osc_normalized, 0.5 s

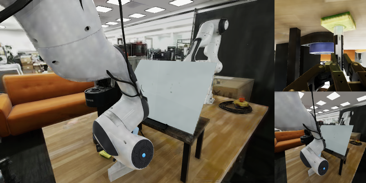R 525 -40 78, 31 83 -47, -93 36 0, 17. Camera 196 -484 481, 75 60 -29, 62 -79 -2

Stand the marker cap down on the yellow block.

[0.003, 0.001, -0.002, 0.004, -0.001, -0.001, -0.52]
